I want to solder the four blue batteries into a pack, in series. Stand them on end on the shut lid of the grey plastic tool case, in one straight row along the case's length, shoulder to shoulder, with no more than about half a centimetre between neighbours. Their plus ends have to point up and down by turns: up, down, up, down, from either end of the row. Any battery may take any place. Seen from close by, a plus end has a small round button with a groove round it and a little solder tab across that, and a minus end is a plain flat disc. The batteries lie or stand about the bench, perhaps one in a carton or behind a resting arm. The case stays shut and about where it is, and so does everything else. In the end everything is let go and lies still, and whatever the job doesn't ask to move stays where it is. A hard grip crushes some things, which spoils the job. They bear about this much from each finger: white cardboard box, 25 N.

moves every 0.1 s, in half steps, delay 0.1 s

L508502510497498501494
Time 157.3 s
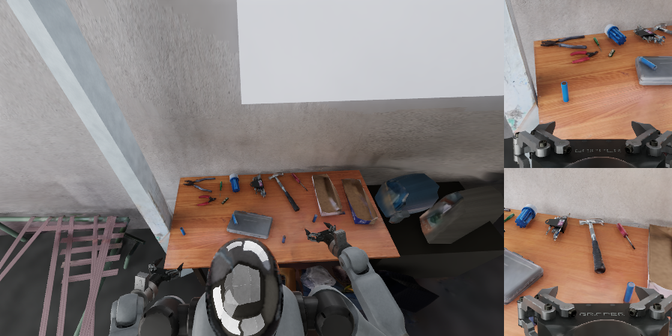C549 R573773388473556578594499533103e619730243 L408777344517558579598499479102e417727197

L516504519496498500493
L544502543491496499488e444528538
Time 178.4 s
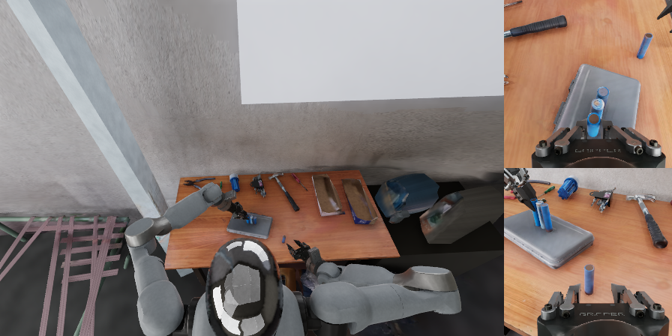C549 R546799377463558573589500546042e637696294 L492797409558581505509500400018e393714338

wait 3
R493502503 L504500498
R487504506 L507500497
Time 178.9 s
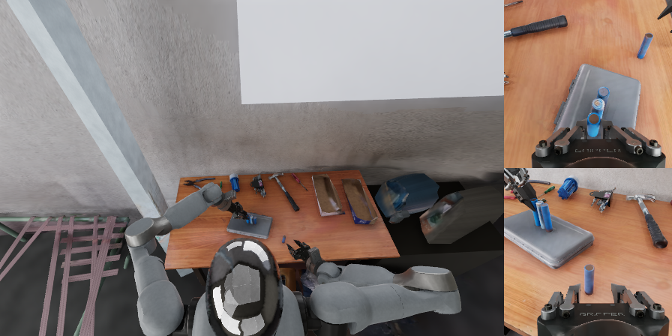C549 R546799377463558573589500546042e637696294 L492797409558581505509500400018e393714338

R474512519 L507500497
R468520530 L504500498
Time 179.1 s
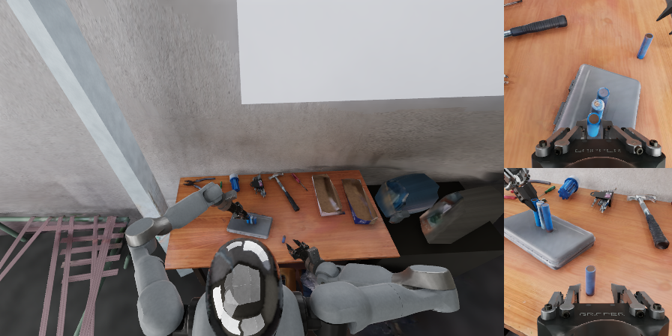C549 R545800378463558573589499546042e636697296 L493797409558581505509500400018e394714338

R468526537500500500496 L503500499501500498514
R474530538 L503500499501500498514
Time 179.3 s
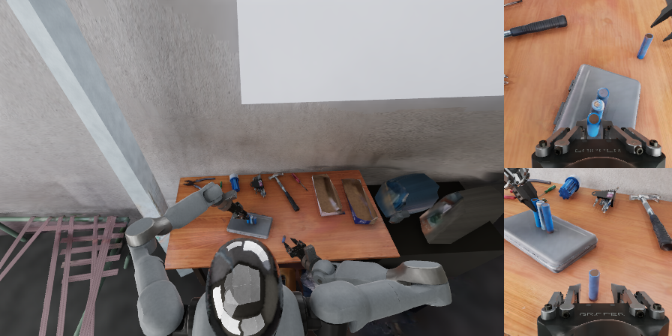C549 R542802381463558573589500546041e635700301 L493797409558581505509500400018e394714338

R485522528500500500491 L501500498500500500512e498486503
R490514520500500500493 L500498500500500500505e499484506
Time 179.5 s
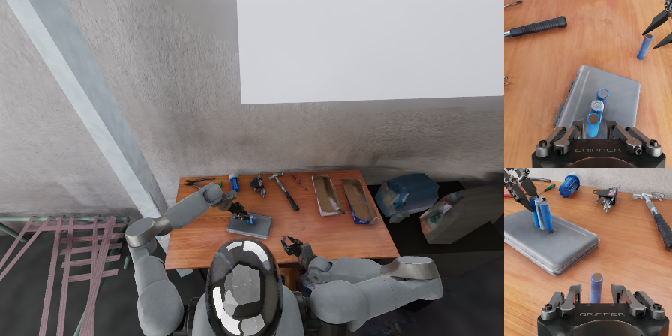C549 R540804384463558573589499546039e633703305 L493797409558581505509500400028e394714338

R495508509499500502462
R495502504501500503465
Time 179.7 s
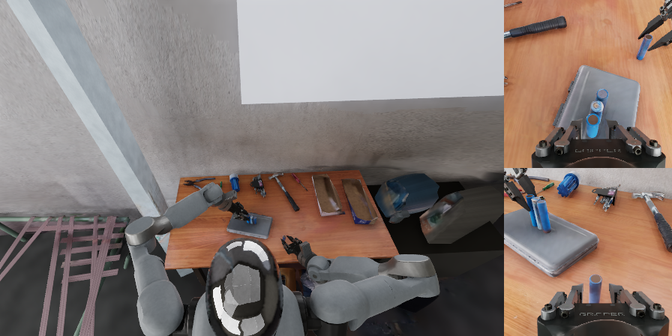C549 R539806386463558573589499546030e633704306 L493797409558581505509500400030e393713339

R497500501502500501476
R497500501500500500484
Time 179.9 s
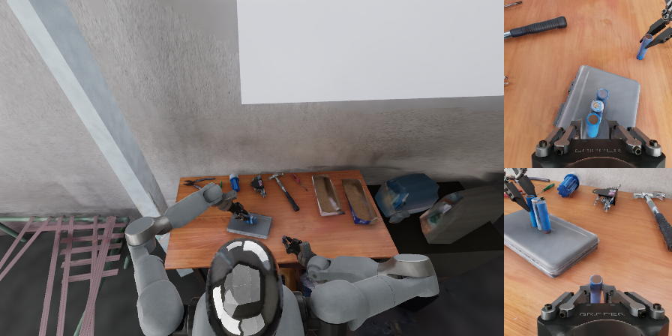C549 R539806386462557573589500546017e632704306 L493797409558581505509500400030e393713339

R498500499500500500484
R498500499500500500484
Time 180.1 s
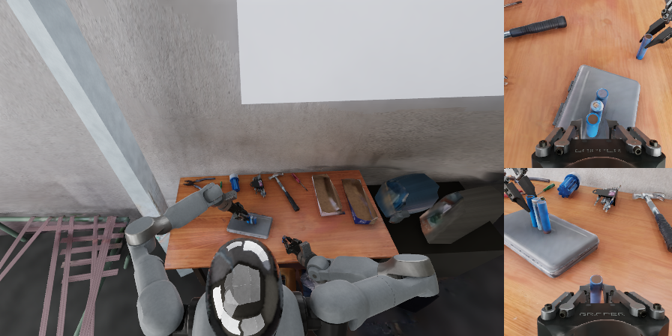C549 R539806386462557573589500546017e632704307 L493797409558581505509500400030e393713339

hold
hold
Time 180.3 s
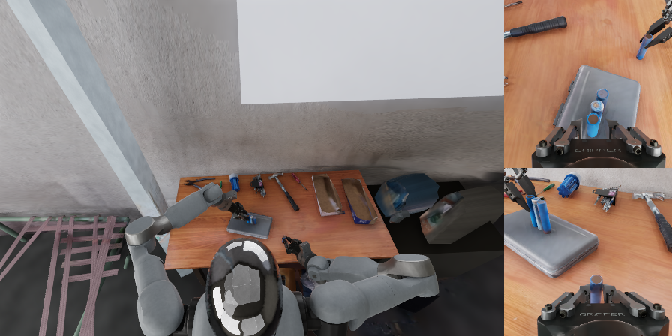C549 R539806386462557573589500546017e632704307 L493797409558581505509500400030e393713339

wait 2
R498488499499500502490 L491488499
R497476501 L485478498
R482460506493504519490 L472454497500498488500
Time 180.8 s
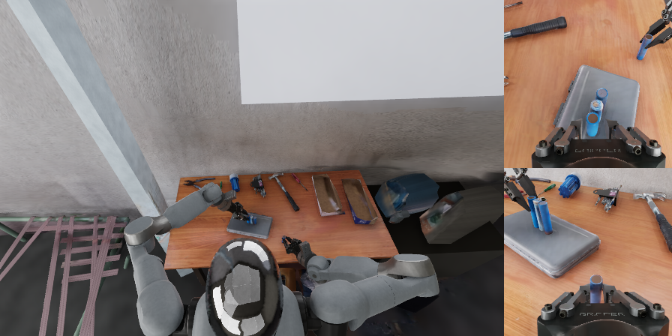C549 R538805386462558572589500546017e633704306 L492796409558581506509500400030e392712338

R465448511487508537490 L466436494497494477500
R452442520482512552490 L463424496495488462500
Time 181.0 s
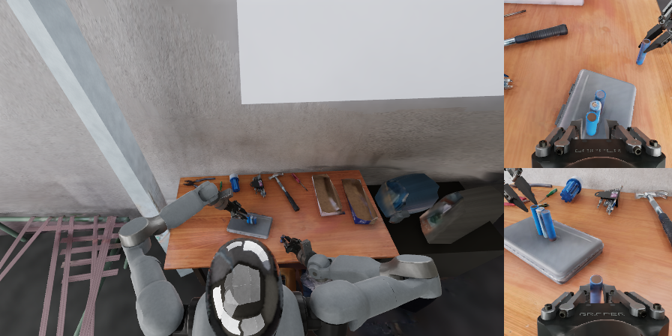C549 R536801386458557571589510544017e633702305 L489790409563578506510499401030e388711335

R446444523479514562490 L478416489495488447500
R449450525478514566490 L480422487493486442505
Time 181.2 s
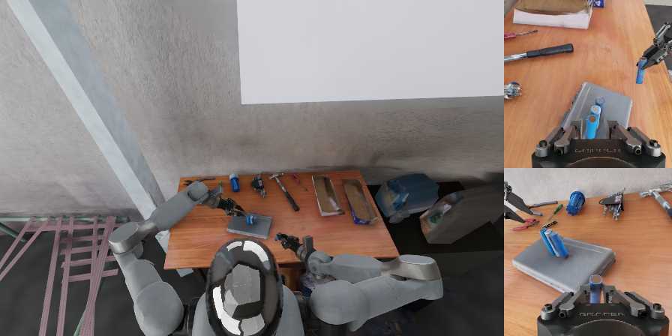C549 R530796387450553568586533539017e634702304 L486781408574566508514496401030e382712329

R450456521477514568490e495528497 L482424487493484442505
R452462520475514567490e493538500 L475436475493484442507
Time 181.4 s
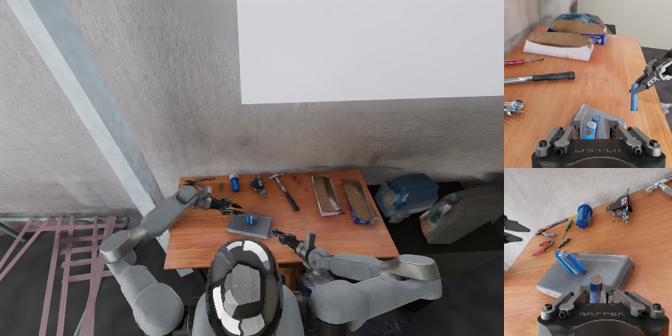C549 R524791389440545566577556530017e633703304 L484772407587549511518490402033e377715322

R452464520474516569490 L465446465493486442500e470550418
R452464520476516570490 L451476449493486442505e477556415
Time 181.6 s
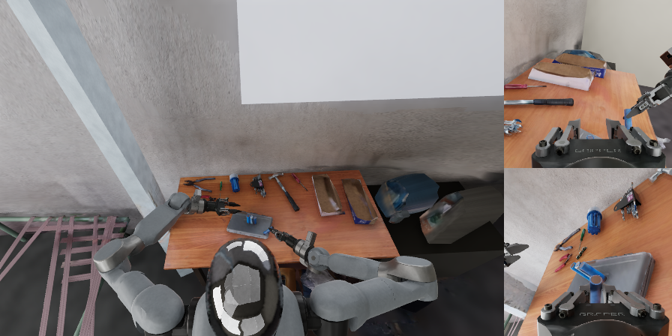C549 R518786390434536566561577520017e632707305 L482765405594529515521484403036e374719315

R450464516476514570490 L444494442493484442500
R450466516475514567490 L450524448491488453505
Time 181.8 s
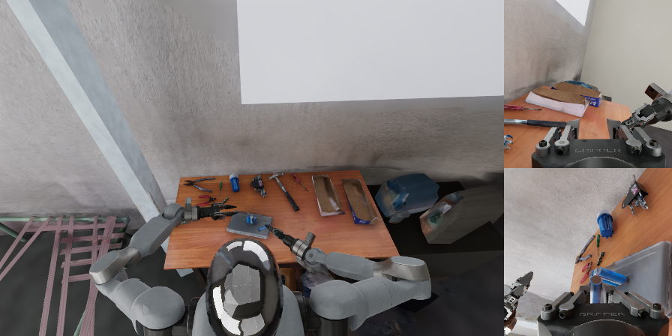C549 R513782392429524567539591509017e630712307 L477762399598508520521478405039e372724307

R447466517475514567490 L467534459492490463500
R443462517474514569490e462584498 L496520484497492477500
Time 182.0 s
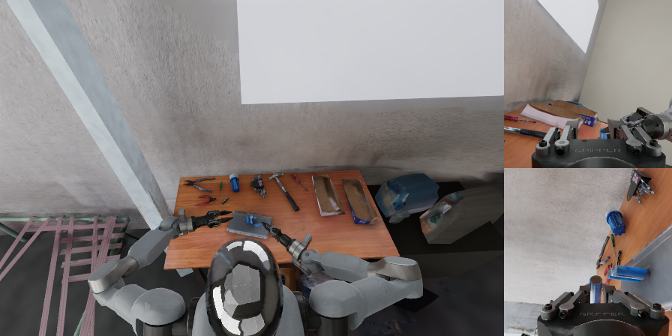C549 R508778394429512569516599499017e627718308 L473764394597492524521472406041e371728301

R442462518474512566490e456592487 L517512499498496492500
R447462517479512557490 L516496508
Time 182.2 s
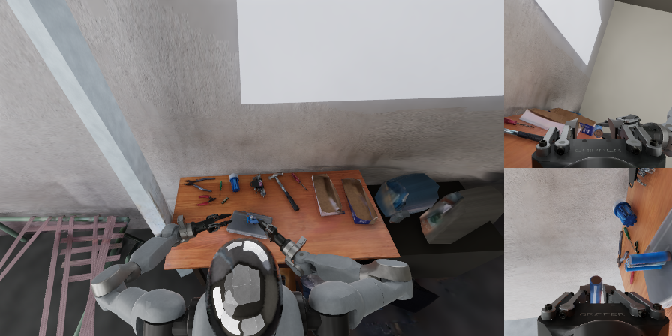C549 R502775395430502571491599489017e623726309 L473766392596487526521469407043e372732299

R452462517482512548490 L506498501
R463474510488506530490
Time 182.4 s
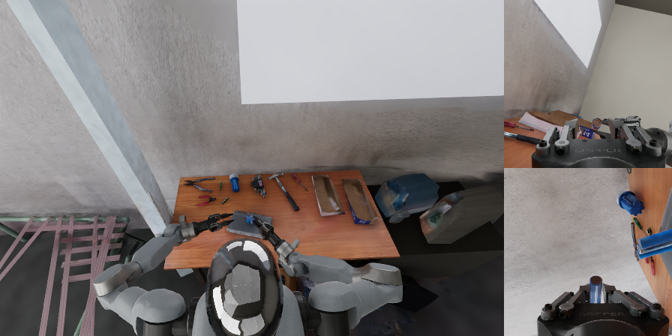C549 R497771397434494575471594482017e619734308 L474766393595486526521469407043e373732300

R474480508496504518490e474548470
R493490507498504508490e487534468
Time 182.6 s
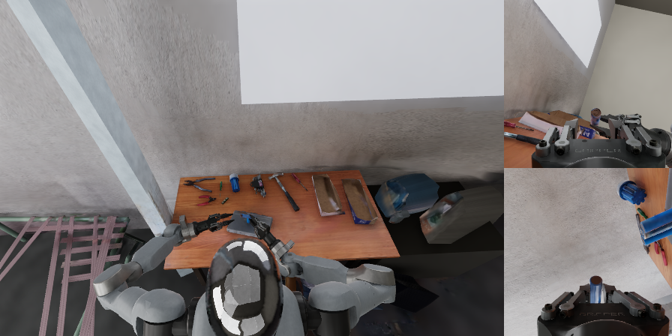C549 R492768398435490576463590480017e616739308 L474766393595486526521469407043e373732300

R502498504
R504498505
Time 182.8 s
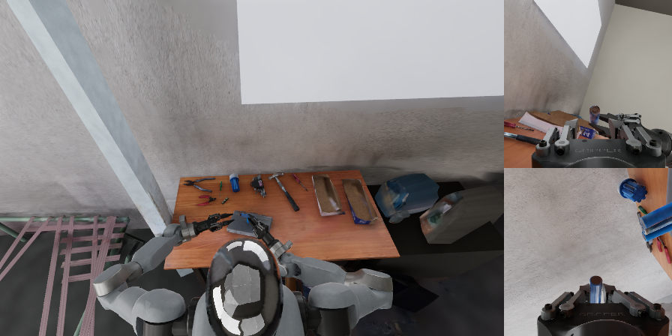C549 R491768398436490576460589479017e614742305 L474766393595486526521469407043e373732300

R505500503
R505500503
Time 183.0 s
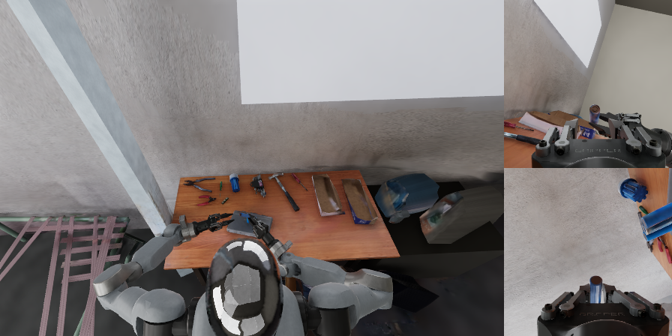C549 R492768398436489576460589479017e614742305 L474766393595486526521469407043e373732300

R505500503
R505500503
R503500502
hold
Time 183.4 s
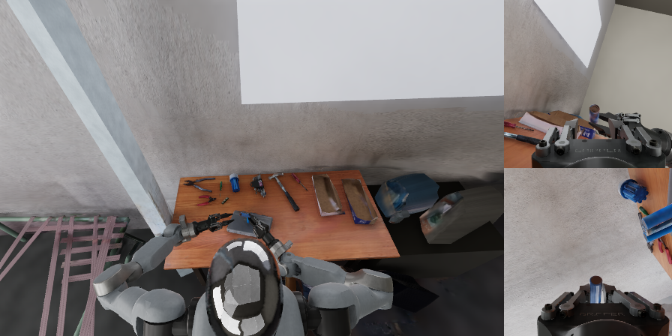C549 R492768398437489577460589479017e614742305 L474766393595486526521469407043e373732300

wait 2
L506498501
L513498501
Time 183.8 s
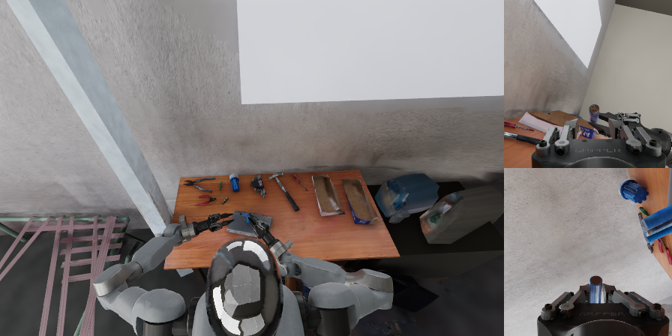C549 R492768398437489577460589479017e615742305 L474766393595486527521469407043e373732300

L531494503
L545492507501502498500
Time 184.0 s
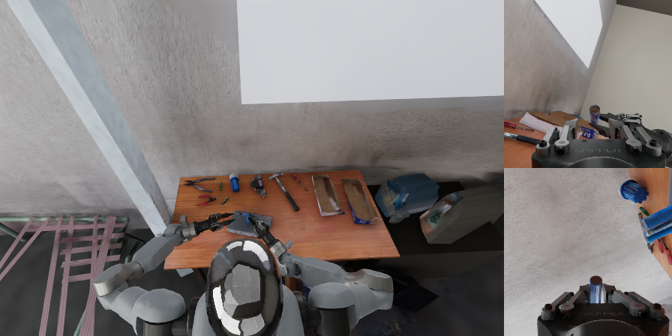C549 R492768398437489577460589479017e615742305 L476766394595486527522469408043e374733300

L551490508501502498496
L550492510
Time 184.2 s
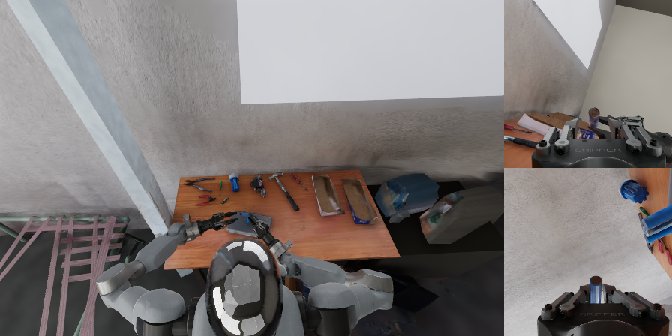C549 R492768398437489577460589479017e615742305 L480765395595485527521469407042e375734302

L535494508500502500491
L524494503501502498493
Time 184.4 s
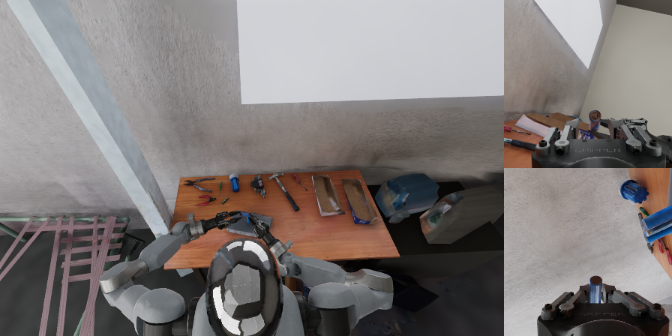C549 R492768398437489577460589479017e615742305 L485764396595485527521469407039e376735303

L508500502500500500463
L503502499500500500466
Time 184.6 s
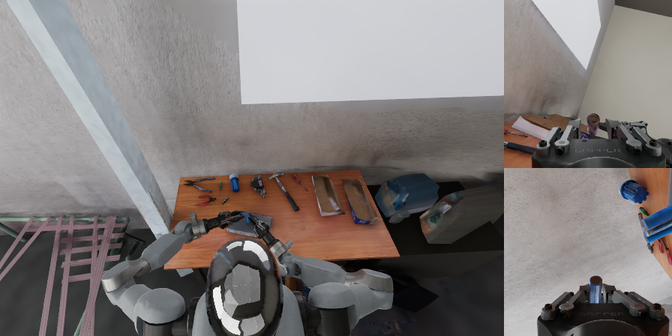C549 R492768398437489577460589479017e615742305 L487763396595484526520469407029e377735304

L501502498500500500477
L501502498500500500484
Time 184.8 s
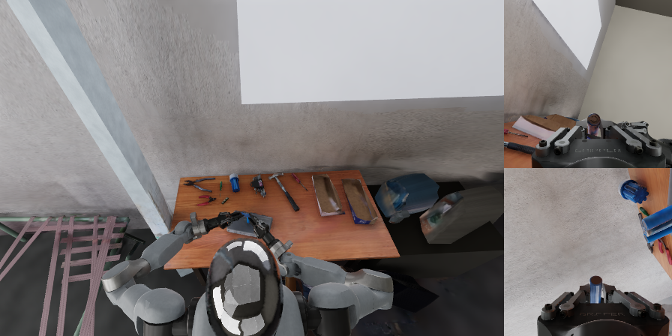C549 R492768398437489577460589479017e615742305 L487763396595484526521469407018e377736304

L501502498502502501484
L501500498502502501484
hold
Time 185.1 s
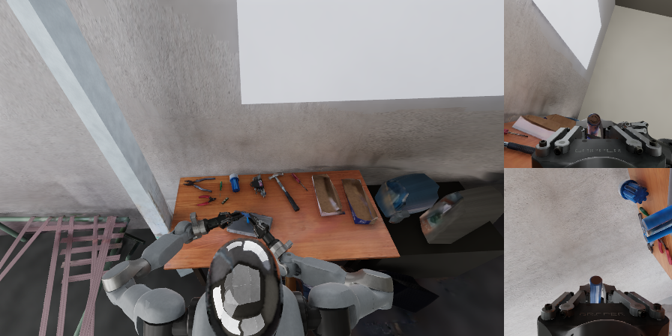C549 R492768398437489577460589479017e615742305 L487763396595484526520469407018e377736304

Le501508494
Le503508495
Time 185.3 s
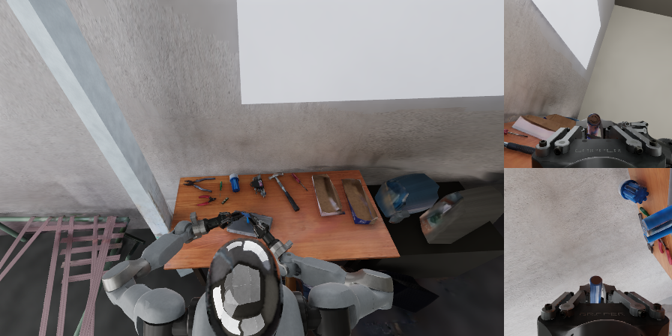C549 R492768398437489577460589479017e615742305 L487763396595484526520469407018e378736304

hold
hold
